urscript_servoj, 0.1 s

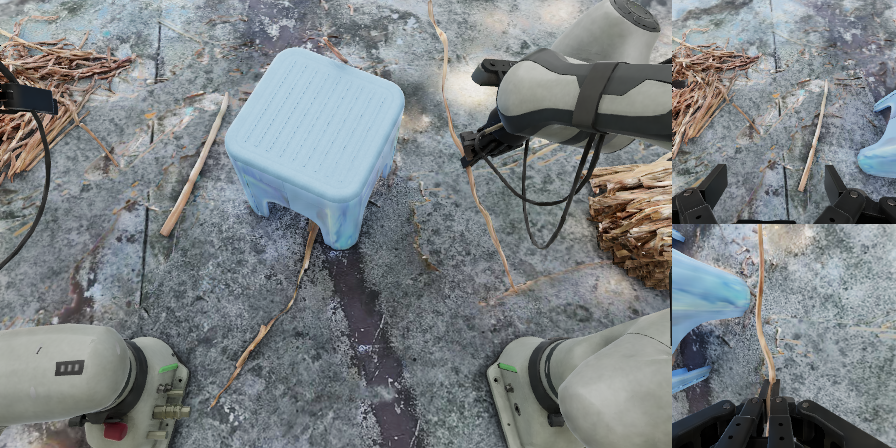R joints 28 -14 -17 -153 20 140 -14, 389 -254 168, -3 28 -96, 17 -95 -28, 5. L joints 6 -63 4 -161 1 126 7, 350 435 395, 48 0 -88, 0 -100 0, 88. Camera 3 0 877, 34 0 -94, 0 -100 0
servoj([0.4969, -0.2412, -0.2968, -2.6777, 0.3470, 2.4393, -0.2513]) # right
rq_move(241) # right
servoj([0.0963, -1.0966, 0.0707, -2.8073, 0.0128, 2.2000, 0.1241]) # left
rq_move(0) # left

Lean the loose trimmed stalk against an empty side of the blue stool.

servoj([0.4991, -0.2900, -0.3741, -2.6651, 0.3958, 2.3535, -0.4774]) # right
rq_move(255) # right
